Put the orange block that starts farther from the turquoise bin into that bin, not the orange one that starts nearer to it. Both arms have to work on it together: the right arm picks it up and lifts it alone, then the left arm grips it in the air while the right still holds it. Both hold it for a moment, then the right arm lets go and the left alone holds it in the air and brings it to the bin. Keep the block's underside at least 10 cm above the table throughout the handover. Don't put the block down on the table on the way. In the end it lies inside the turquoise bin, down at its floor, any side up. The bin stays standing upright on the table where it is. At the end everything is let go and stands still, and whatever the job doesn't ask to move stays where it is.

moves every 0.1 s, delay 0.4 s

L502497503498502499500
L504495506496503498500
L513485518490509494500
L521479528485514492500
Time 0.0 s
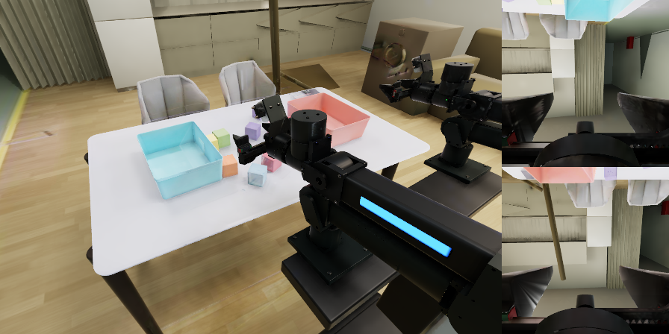C539 R619579460448512585415499448084 L504582384439510579421499439084

L524478532483516491500
L524485531482516491500
L517493521486512493500
L512498513491508496500
L506501505495503498500
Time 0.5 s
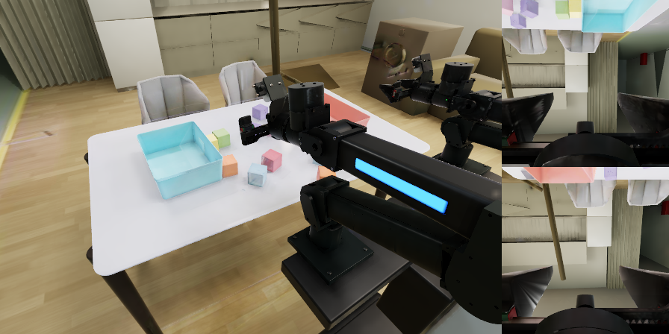C539 R619579460448512585415499448084 L509576393451527583413499450084

L502500502
L500499500
L499498499
L499498499
L499498500
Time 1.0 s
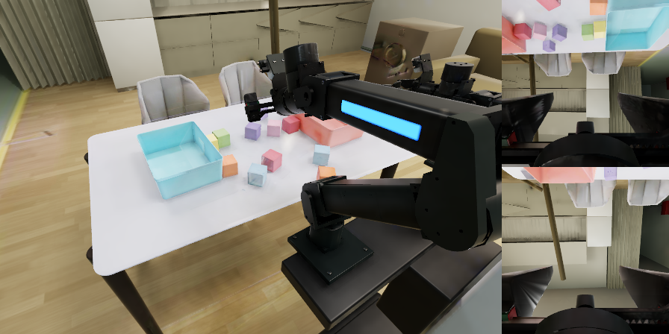C539 R619579460448512585415499448084 L515574401467544583407500463084

hold
hold
hold
R498501499499500500500
R497502498498501500500
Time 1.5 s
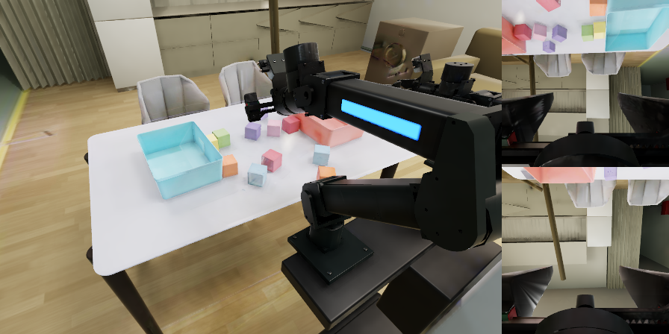C539 R619579460448512585415499448084 L515574401467545583407500463084

R492505496494502499500
R488507495491504498500
R483510492488506498500
R481513491485509498500
R478518489482511498500
R476522489480512498500
R474529487478512497500
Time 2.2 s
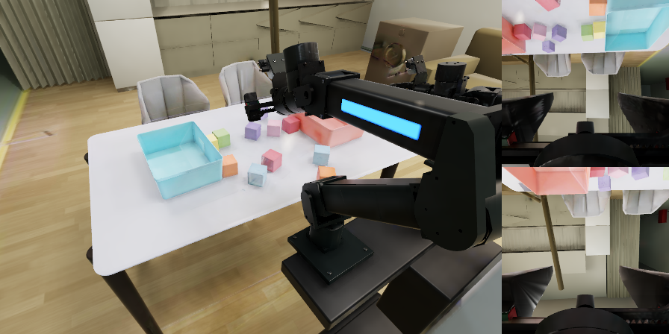C539 R613583457449524583414496449084 L515573401467545583407500463084

R473534486476512497500
R472540484474513497500
R472544483472514496500
R471550482469513495500
R472553481468513494500
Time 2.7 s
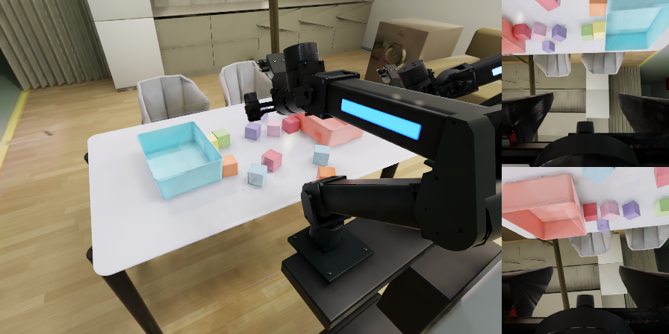C539 R600596451463555575408489463084 L515573401467545583407500463084

R474556481468513494500
R476557481468513493500
R481556484469512493500
R485554485470511493500
R492545489476509493500
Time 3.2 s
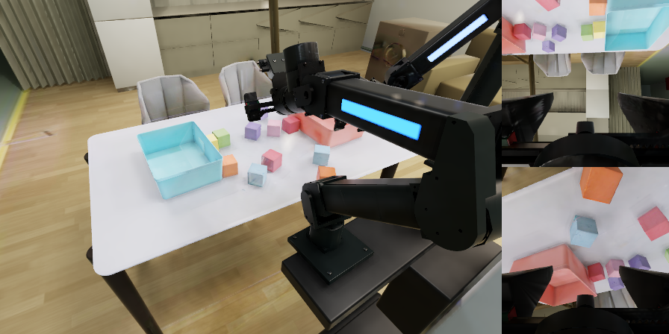C539 R585619444482587546402487488084 L515573401467544583407500463084

R497537490480507494500
R501524494487504495500
R503515496492503496500
R505507497497501497500
R506504498499501497500
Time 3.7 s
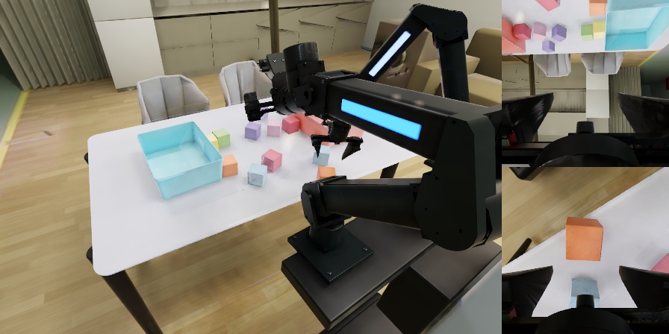C539 R577642440494600507401493508084 L515573401466544583407500463084

R506503498499500497500
R506503498499500497500
R506503498499500497500
R506503498499500497500
R505503499
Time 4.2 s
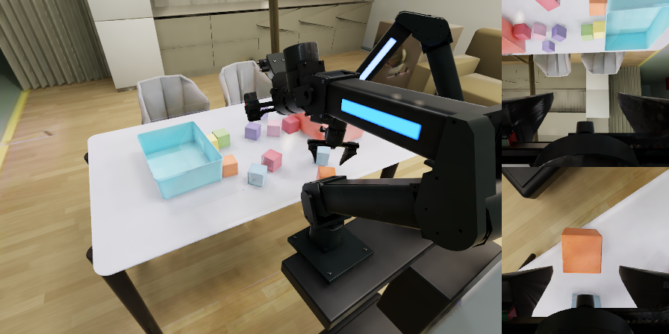C539 R576645439495600501401495511084 L515573401466544583407500463084

R503502500
hold
hold
hold
R500505500
R501510499
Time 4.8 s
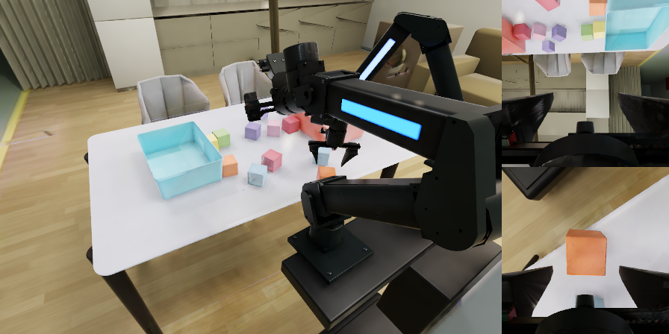C539 R577646439497600500401497511084 L515573401466544583407500463084

R500522499
R500531499
R500531499
R499526501
R498517502501500501460
R497510502501500501460
R497504502501500501460
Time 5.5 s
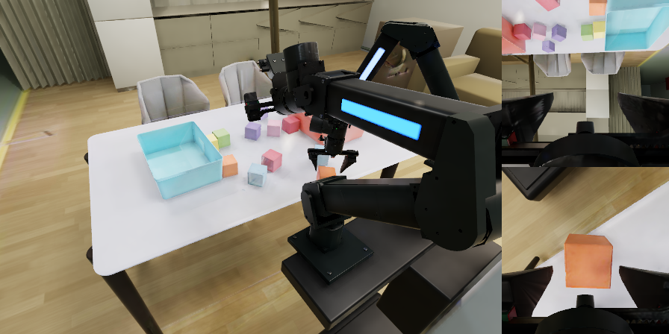C539 R578656438498600499401499511084 L515573401466544583407500463084

R498502501501500501460
R499501501501500501460
R499501501501500501460
R499494501 L500501501500502500500
R500488500 L500502502501503500500
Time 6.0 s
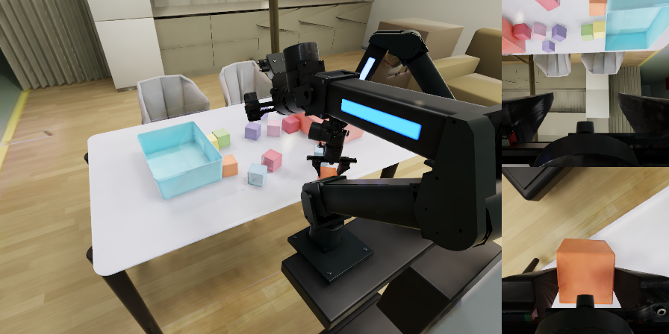C539 R578661438498600500401499511053 L515573401466544583407500463084

R496467500500497503490 L503505505502508500500
R494450498498495504490 L504509507502513500500
R488441496494487512490 L506513510502518500500
R485441494491480519490 L508514512503522500500
R481444493489475524490 L510516513505525500500
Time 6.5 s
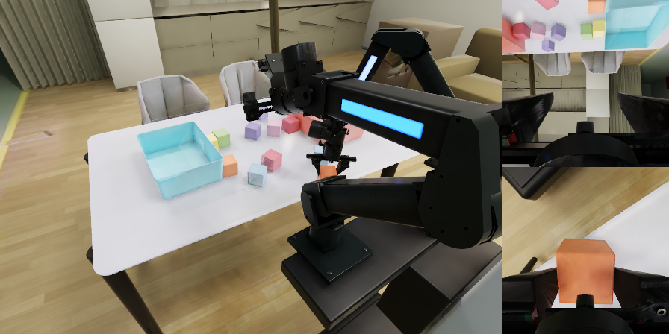C539 R577656439496600501401496511053 L514574401468543584406500465084

R477447492488473525490 L512516513505527500500
R472449491488472526490 L514517513506529500500
R468448492489473527490 L514517513507530500500
R464448492489473528490 L516518513507531500500
R462449491489473528490 L516516513507532500500
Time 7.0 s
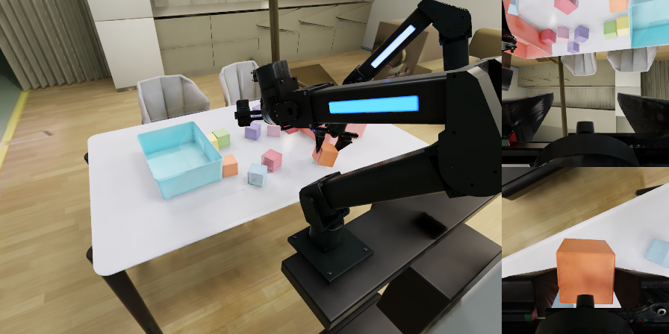C539 R570632438473595487405472490053 L515581406492541591400502491084

R460454490489473528490 L516513512507530501500
R460458489489474527490 L517513510507528500500
R465467490490478523490 L517510507505523499500
R470474491491481520490 L516507505503519498500
R480483492494487513490 L512503502502512498500
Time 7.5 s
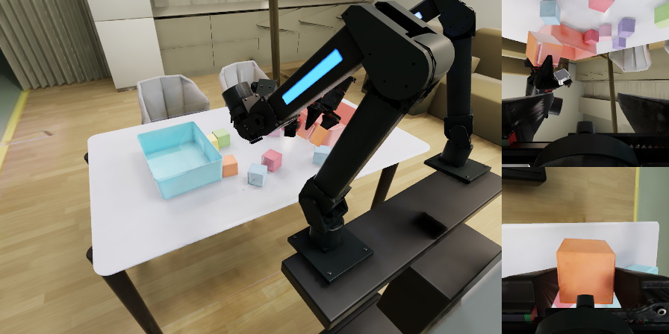C539 R552608436448572454437432463053 L520590415537533587408502539084

R488488492496492509490 L509503499501508497500
R494491494497496506490 L507501498500504496500
R496493496497497505490 L506500497500502496500
R497494497498498504490 L505500497499502496500
R497494498498499503490 L505500497499502496500
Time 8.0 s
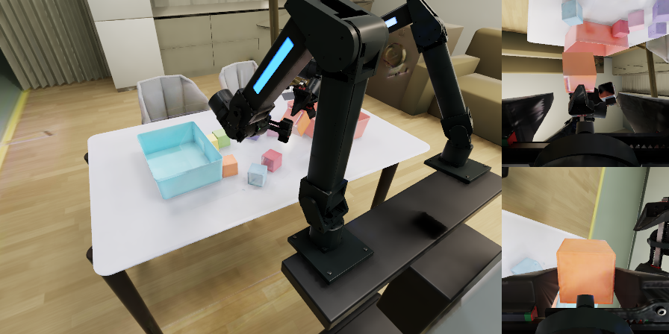C539 R540600434447555435464416459053 L524593419557529577420497560084

R497494498498499503490 L505500497499501496500
R497494498498499503490 L504500498
R498496498 L502500499
R499498499
hold
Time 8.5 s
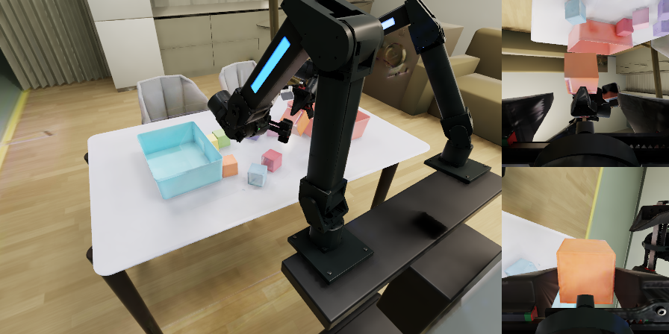C539 R539599434447553434466415460053 L525593419559528576421498562084

hold
hold
L504502503
L508504506
L514507515
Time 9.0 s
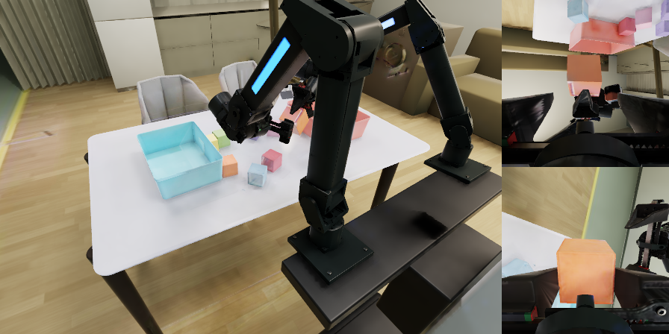C539 R539598433446551433468414461053 L526593419559528576421500562084

L517511523
L518512528
L516512530500497501500
L514511528500497501500
L512510525500497501500
L506506518500497501500
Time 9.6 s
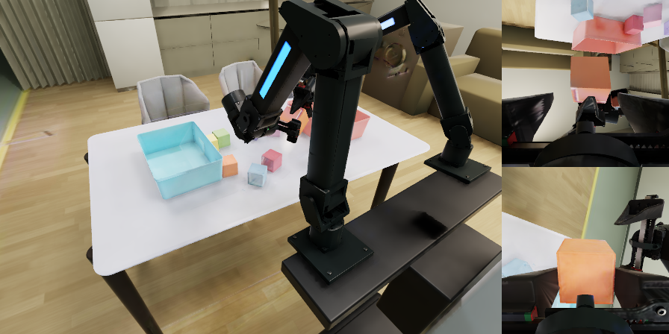C539 R539598433446551433468414461053 L534597425561527574423501563084

L501503512501497501500
L498502507501497501460
L497502504500498502460
L497502503500498502460
L499502501500499501460
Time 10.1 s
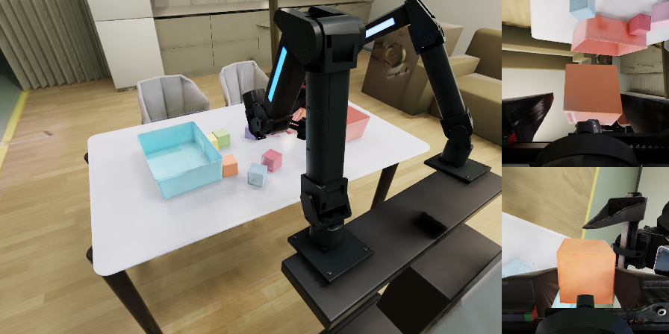C539 R539598433446551433468414461053 L540600434561527575422502563084

L499501501500499501460
L499501501500499501460
hold
hold
hold
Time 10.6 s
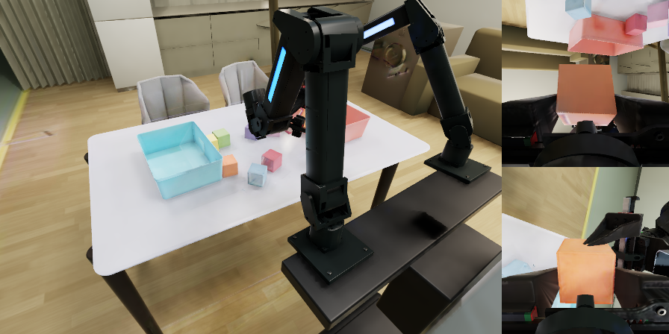C539 R539598433447551432468414461053 L540600435559527576421501562053

hold
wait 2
R500500500500500500531
R500499501500500500531
R502498502500500500526
R505497504500500499507
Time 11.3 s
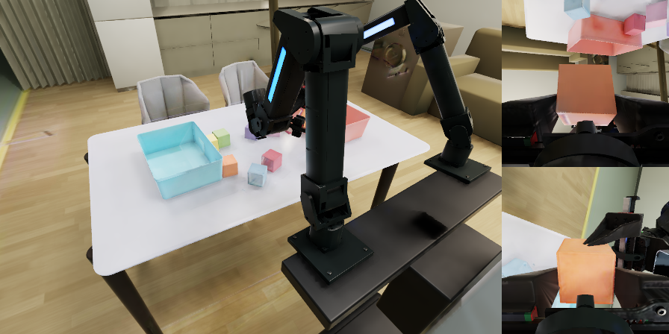C539 R539598433446551432468414460053 L539600435559527576421500561053

R512491512 L496498499
R518484520 L493498498
R523479525 L478497496500500500490
R526477525 L466496495500498500490
R523480520 L448499496497493500490
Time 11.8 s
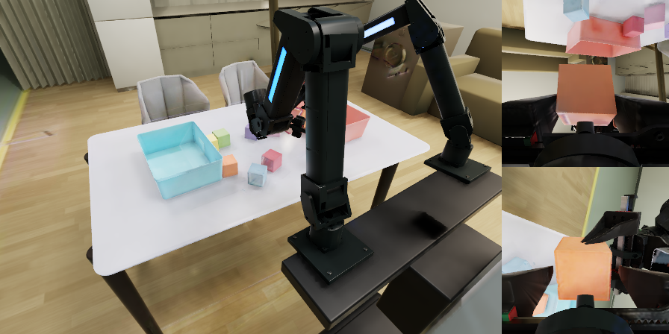C539 R540597435446551433468414460083 L539601435558528576420501560053

R519485515 L439502498494489499490
R513492507 L431508502492483499490
R509496503 L430512504490480499490
R505498500 L428518509489477499490
R503500499 L427521512489476499490
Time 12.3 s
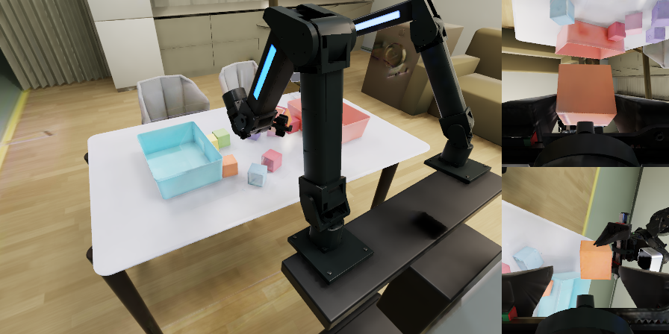C539 R548588447445551434468414459083 L523600434552530580416502554053

R502500499 L429526514489476499490
R502500499 L429528515489476499490
R502500499 L431532516489476499490
R502500499 L433536517489476499490
L437542517489475499490
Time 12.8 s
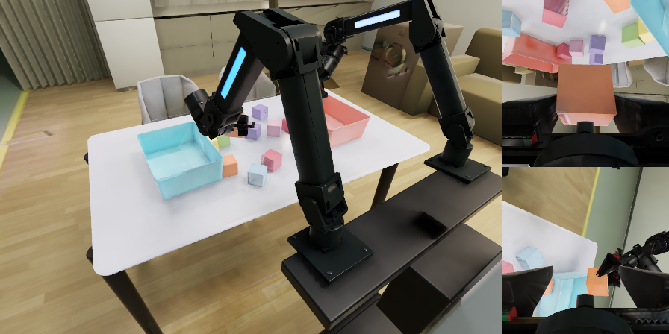C539 R550586449446551433468414459083 L486609437520545587402509518053

L440546516489475499490
L447552516489475499490
L453555516490476499490
L462558513490477499490
L470558511491478499490
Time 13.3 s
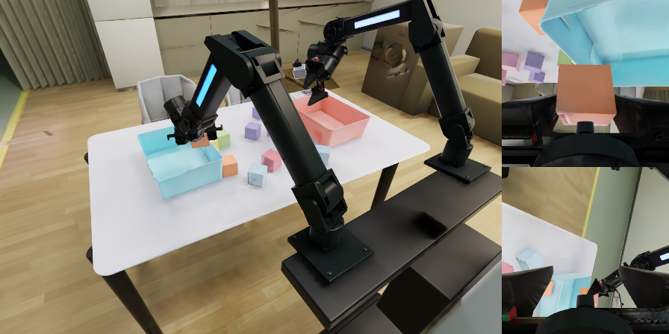C539 R550586448446551433468414460083 L455626444488560579403509479053

L479553507492481500490
L484547505493483500490
L489536503495487500490
L492528502496490500490
L495518500498493500490
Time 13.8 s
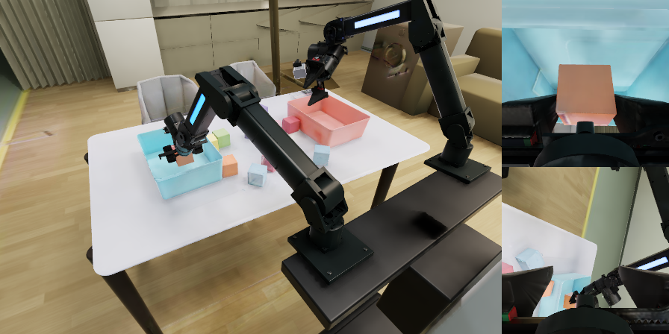C539 R550586448446551433468414460083 L440650450466570563414504450053

L497511499498495500490
L498506499499497500532
L499507498499499500532
L499504497499499500526
L499500497499499500508
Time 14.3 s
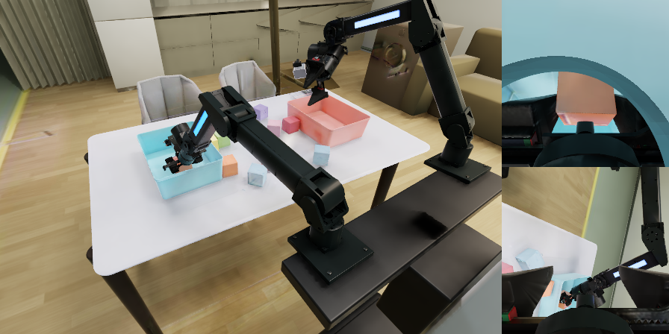C539 R550586448446551433468414460083 L437663451458574552423500437053

L500489496
L501478495
L500462496
L500455496
L502453494
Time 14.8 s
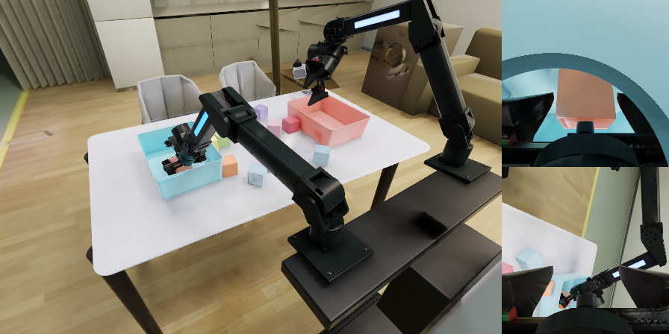C539 R550586448446551433468414460083 L438664450458576550423500436084

L502453492
L502457492
L502461492
L501474494
L500485496
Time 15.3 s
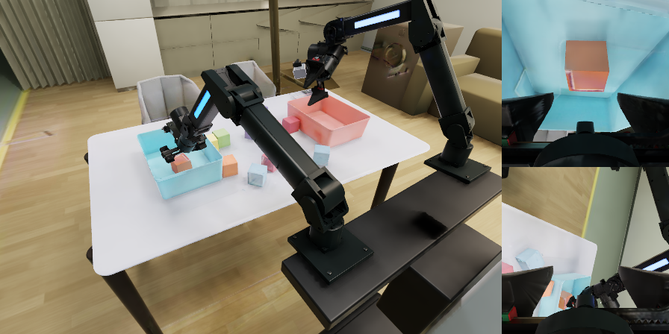C539 R550586448446551433468414460083 L440643449457575551423500436084

L499495497
L499499497
L498498498
L497498499
L496497500
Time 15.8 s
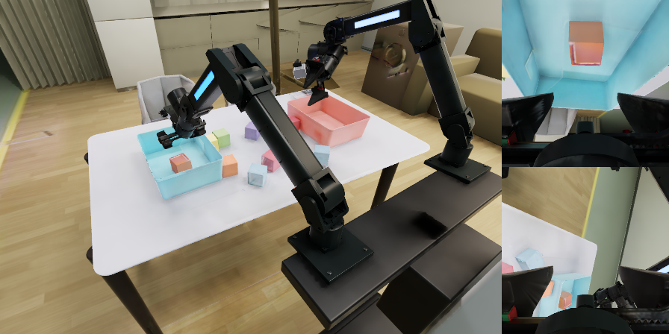C539 R550586448446551433468414460083 L441632447457575551424500436084

L497497500
L497498500
L498498500
L498498500
L498498501
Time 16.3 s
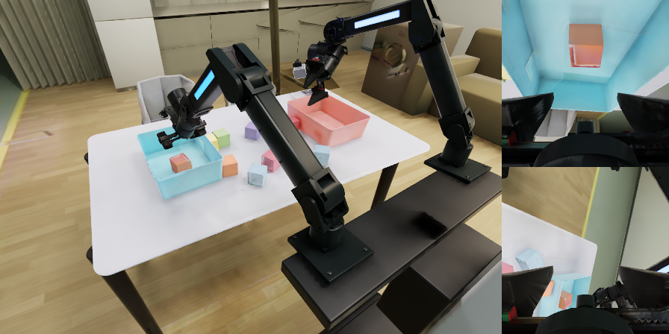C539 R550586448446551433468414460083 L441632447457575550424500435084

L499499501
hold
hold
hold
hold
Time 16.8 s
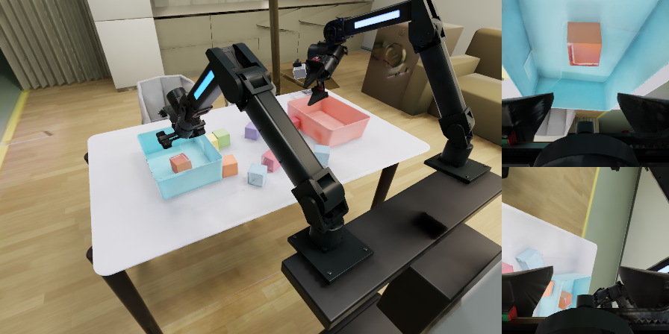C539 R550586448446551433468414460083 L440631447457575550424500435084

hold
hold
hold
hold
hold
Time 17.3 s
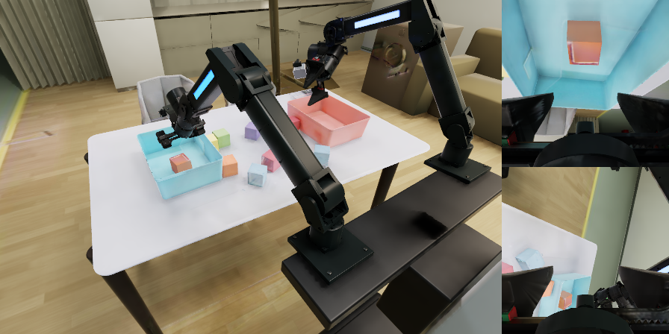C539 R550586448446551433468414460083 L440631447457575550424500435084

hold
hold
hold
hold
